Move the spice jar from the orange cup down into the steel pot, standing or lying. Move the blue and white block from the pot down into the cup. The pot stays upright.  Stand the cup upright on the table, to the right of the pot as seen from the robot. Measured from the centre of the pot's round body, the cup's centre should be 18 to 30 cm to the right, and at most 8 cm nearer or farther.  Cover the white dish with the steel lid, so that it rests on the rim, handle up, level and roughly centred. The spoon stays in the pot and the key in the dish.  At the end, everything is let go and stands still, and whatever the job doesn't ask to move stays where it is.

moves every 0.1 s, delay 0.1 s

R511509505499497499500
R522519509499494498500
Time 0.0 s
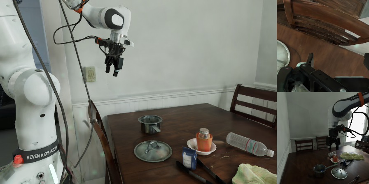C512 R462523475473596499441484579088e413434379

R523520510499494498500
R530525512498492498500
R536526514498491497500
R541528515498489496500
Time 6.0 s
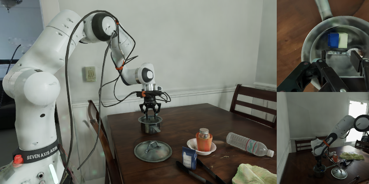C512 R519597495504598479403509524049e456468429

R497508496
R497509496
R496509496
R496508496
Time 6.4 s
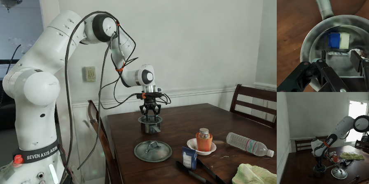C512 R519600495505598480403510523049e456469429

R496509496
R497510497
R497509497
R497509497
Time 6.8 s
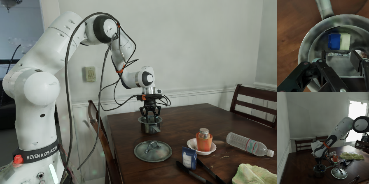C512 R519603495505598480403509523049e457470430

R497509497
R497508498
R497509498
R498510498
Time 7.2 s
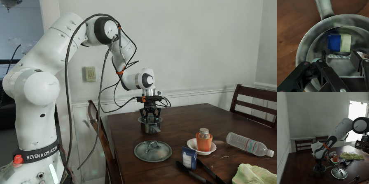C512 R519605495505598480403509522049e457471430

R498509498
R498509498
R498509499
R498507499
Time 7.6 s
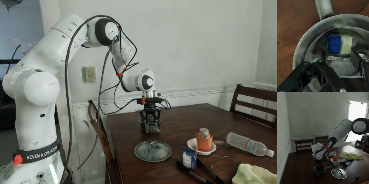C512 R518608494505598480403509522049e458472431

R498508499
R498509499
R498508499
R499505499
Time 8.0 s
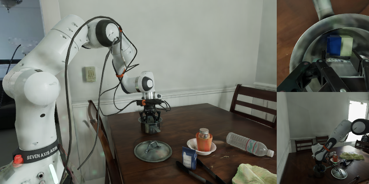C512 R518610494505598480403509522049e458473431

R499503499
hold
hold
hold
hold
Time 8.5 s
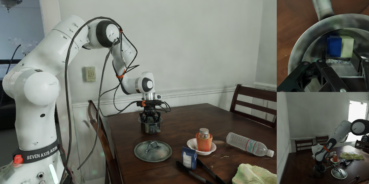C512 R518611494505598480403509522049e458474432

R499500500501501499460
R499500500501500500460
R498500499500500500460
R498500498500500500460
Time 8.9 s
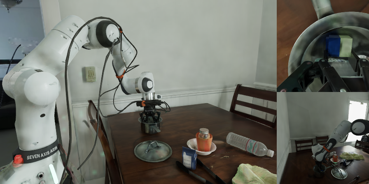C512 R518611495505598481403510523042e458474432

R498500498500500500460
R498500498500500500460
R498500498
R498500498
R498500498
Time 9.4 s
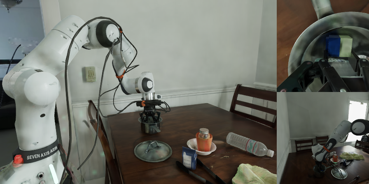C512 R518611495506598481403510523042e458474432

R498500498
R498500498
R498500498
R498500498
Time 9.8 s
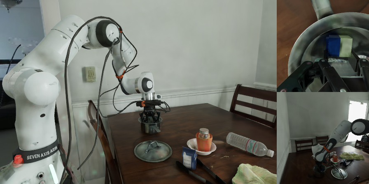C512 R518611494506598481403510523042e458473432

R499500498
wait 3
R498492499
R497483500
R497475502
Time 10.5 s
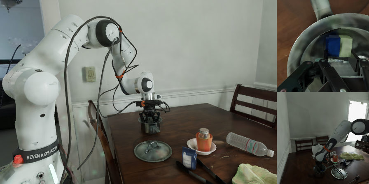C512 R518611494506598481403510523042e458473431

R498467505
R499461506
R498459506
R497452505500499501490
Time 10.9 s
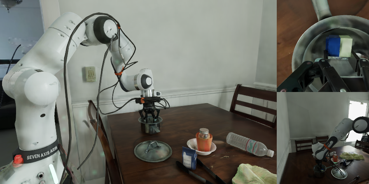C512 R517605494506598481403511523042e456469430

R495446504
R496440502500497502490
R497435500500496502490
R509446492500495502490
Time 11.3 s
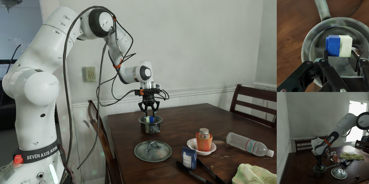C512 R517592495507598480403512523042e453463426

R520458484500495503490
R525472480501495503490
R532485475501496503490
R534493474501496503490
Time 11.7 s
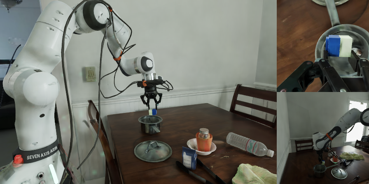C512 R523580491509598480403512519042e452458421

R536497474501495503490
R529497483501496503490
R530498484502496502490
R532500484502495502490
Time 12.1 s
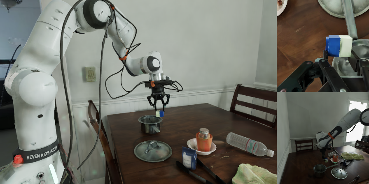C512 R532580481508597479402511517042e455458418

R537502481503495501490
R533502487503496501490
R535507487503495501490
R536511488503495501490
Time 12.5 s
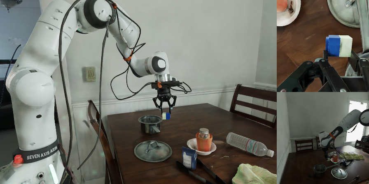C512 R540581472507597478402511515042e457458416

R540515486503494501490
R536513492503495500490
R531522497503495500490
R527531502503495500490
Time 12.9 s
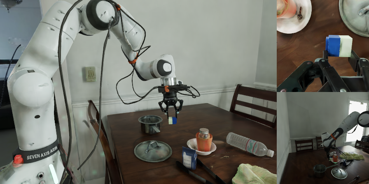C512 R547585465507597479401510513042e461461415

R524539504503494500490
R522531506503495500490
R521531507502495500490
R519528509502495499490
